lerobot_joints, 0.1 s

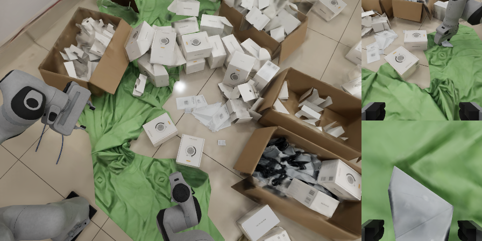R joints 38 33 6 -127 -10 160 -47, 377 -5 19, 0 0 -100, 59 81 0, 78. L joints 35 -20 -6 -141 -39 109 163, 403 484 340, 17 -55 -82, -95 -30 1, 78. Camera 386 12 1092, 28 18 -94, 56 -83 1
{"right_j1.pos": 38.4, "right_j2.pos": 33.1, "right_j3.pos": 5.7, "right_j4.pos": -127.4, "right_j5.pos": -9.7, "right_j6.pos": 160.0, "right_j7.pos": -46.8, "right_grip.pos": 100, "left_j1.pos": 34.8, "left_j2.pos": -19.8, "left_j3.pos": -6.5, "left_j4.pos": -141.4, "left_j5.pos": -38.9, "left_j6.pos": 109.0, "left_j7.pos": 163.2, "left_grip.pos": 99}

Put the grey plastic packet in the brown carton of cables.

{"right_j1.pos": 38.6, "right_j2.pos": 33.7, "right_j3.pos": 5.5, "right_j4.pos": -127.0, "right_j5.pos": -9.8, "right_j6.pos": 160.3, "right_j7.pos": -46.7, "right_grip.pos": 100, "left_j1.pos": 34.8, "left_j2.pos": -19.8, "left_j3.pos": -6.5, "left_j4.pos": -141.4, "left_j5.pos": -38.9, "left_j6.pos": 109.0, "left_j7.pos": 163.2, "left_grip.pos": 100}
